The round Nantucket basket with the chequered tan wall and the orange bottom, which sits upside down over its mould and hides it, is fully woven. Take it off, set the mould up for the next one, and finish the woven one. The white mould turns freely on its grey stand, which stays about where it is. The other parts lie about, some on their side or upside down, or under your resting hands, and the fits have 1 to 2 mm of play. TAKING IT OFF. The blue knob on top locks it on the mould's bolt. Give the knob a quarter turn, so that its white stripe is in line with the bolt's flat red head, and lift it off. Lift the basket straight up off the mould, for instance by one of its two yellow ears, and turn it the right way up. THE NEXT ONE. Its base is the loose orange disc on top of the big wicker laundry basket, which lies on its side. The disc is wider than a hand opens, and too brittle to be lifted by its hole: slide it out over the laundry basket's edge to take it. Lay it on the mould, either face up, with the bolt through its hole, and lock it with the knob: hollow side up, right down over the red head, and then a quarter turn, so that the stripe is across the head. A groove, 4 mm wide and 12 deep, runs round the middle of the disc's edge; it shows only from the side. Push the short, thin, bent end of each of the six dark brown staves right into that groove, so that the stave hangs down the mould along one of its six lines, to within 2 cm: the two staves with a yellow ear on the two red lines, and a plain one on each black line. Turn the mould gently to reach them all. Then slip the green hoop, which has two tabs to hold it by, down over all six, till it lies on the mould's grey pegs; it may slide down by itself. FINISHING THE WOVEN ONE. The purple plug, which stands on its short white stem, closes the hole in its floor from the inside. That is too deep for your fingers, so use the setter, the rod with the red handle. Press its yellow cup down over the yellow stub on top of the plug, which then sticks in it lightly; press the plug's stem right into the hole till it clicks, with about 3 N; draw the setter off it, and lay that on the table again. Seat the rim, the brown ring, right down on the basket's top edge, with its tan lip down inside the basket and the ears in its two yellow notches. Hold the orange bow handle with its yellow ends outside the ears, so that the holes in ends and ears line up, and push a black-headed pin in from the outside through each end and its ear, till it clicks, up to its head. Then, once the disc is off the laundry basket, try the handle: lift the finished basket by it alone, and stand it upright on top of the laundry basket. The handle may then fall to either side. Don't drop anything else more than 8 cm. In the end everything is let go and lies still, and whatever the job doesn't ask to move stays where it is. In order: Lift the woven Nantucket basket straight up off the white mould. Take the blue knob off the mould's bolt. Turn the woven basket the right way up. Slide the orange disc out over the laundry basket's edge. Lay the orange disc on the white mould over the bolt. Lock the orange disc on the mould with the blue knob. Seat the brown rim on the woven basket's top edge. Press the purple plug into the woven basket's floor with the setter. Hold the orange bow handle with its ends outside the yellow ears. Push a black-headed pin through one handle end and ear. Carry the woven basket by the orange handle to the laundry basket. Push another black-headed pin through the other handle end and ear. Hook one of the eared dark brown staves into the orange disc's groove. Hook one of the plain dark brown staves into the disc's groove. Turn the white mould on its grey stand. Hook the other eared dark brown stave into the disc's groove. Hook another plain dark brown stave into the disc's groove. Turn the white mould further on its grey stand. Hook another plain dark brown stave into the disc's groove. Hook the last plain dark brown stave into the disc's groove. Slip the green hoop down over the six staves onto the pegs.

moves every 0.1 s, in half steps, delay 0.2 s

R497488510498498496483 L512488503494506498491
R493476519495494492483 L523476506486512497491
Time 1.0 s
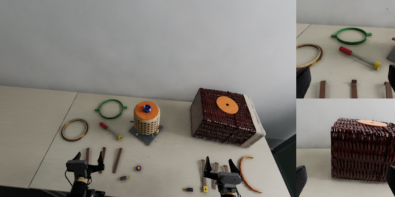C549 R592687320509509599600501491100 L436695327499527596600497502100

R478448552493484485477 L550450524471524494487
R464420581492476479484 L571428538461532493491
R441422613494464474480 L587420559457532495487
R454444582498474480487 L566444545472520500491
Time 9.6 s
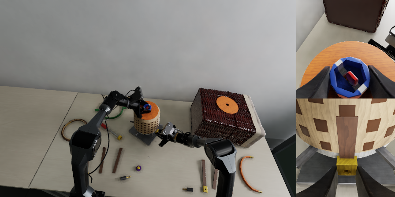C549 R523725375429551549558502582022 L506681390580558518522501402047

hold
hold
L500496500
hold
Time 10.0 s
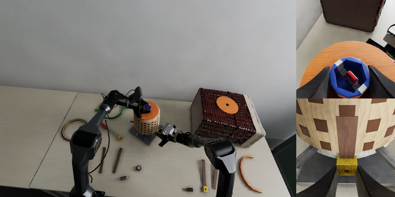C549 R523725375429551549558502582022 L506681389580558517520501402047

hold
hold
hold
hold
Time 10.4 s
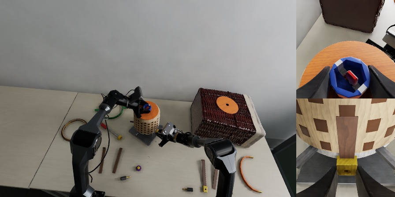C549 R523725375429551549558502582022 L506681389581557516520500402047

hold
L500498498
L500496496
L500494496
L500488494
L500484494
L500482496
L500480496
L502482496
L502482496
L502482498
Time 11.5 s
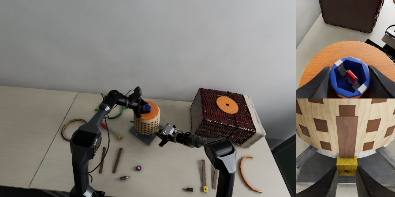C549 R523725375429551549558502582022 L506680389581557515519499402047

L502484498
L502484498
L502488496
L502494498
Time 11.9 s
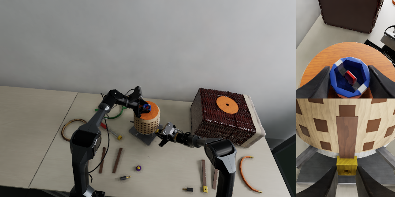C549 R523725375429551549558502582022 L506679389581557515519499402047

hold
L502504498
L502504498
L502504498
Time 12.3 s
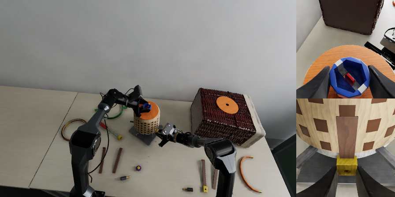C549 R523725375429551549558502582022 L506678389581556516520500402047

hold
L500494500
L500486500
L492472497500496502490
L484458495498492502490
L449456490497472508490
L417460487493456515490
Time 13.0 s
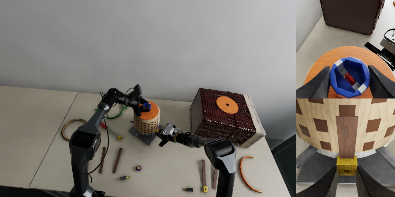C549 R523725375429551549558502582022 L506676389580557517521499402047

L383492489491434517490
L361520499489420519490
L350556512493414519490
L347574520495414516490
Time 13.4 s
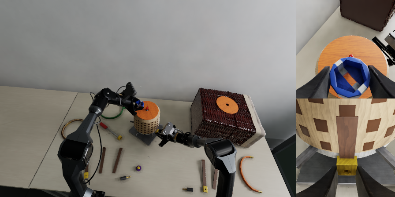C549 R523725375429551549558502582022 L492669386569564534545499411047

L350588526501418514490
L354594530505422512490
L360600527511430511490
L364604525515436509490
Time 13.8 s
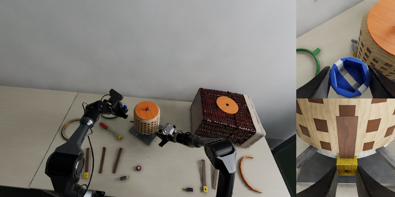C549 R523725375429551549558502582022 L468681387540571559581503441047

L369608516519442507490
L374612510518446505490
L381624493518452501490
L388630481518456495490
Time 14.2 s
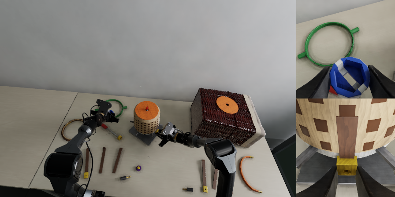C549 R523725375429551549558502582022 L447699389512567573596511474047

L407628467519462486490
L422624456519468482490
L445604460515476483490
L463588469511482485490
